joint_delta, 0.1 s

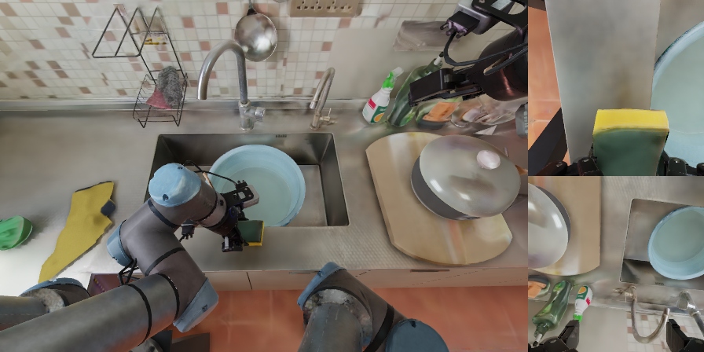R joints 45 -127 110 -95 -70 -42, 378 -339 440, 51 -1 -86, -2 100 -3, 88. L joints 36 -91 144 -159 -103 40, 291 4 67, -3 -36 -93, 100 -8 0, 57. Camera 86 -21 748, 48 -6 -88, -9 -100 1

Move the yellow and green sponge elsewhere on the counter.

L651442560538464652460
